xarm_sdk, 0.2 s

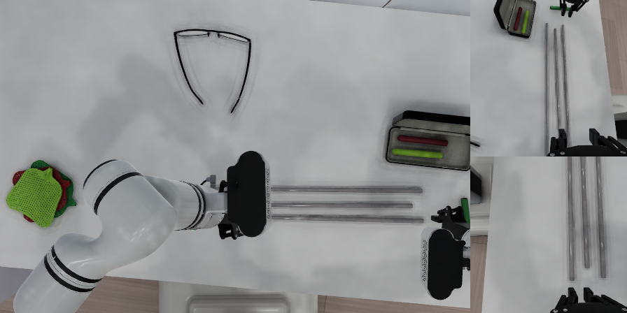R 288 -361 56, 0 1 -100, 100 -2 0, 17. L 328 1 146, -20 -34 -92, -98 0 21, 41. Camera 454 -5 860, -5 2 -100, 1 -100 -2
right.set_servo_cartesian([287.6, -360.9, 55.8, -179.8, -0.5, 89.0])
right.set_gripper_position(235)
left.set_servo_cartesian([327.5, 1.0, 145.9, 167.2, -19.4, -85.4])
left.set_gripper_position(556)

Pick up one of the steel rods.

right.set_servo_cartesian([287.4, -359.7, 54.8, -179.6, -0.5, 89.0])
right.set_gripper_position(236)
left.set_servo_cartesian([327.4, 0.8, 145.8, 167.2, -19.4, -85.6])
left.set_gripper_position(553)
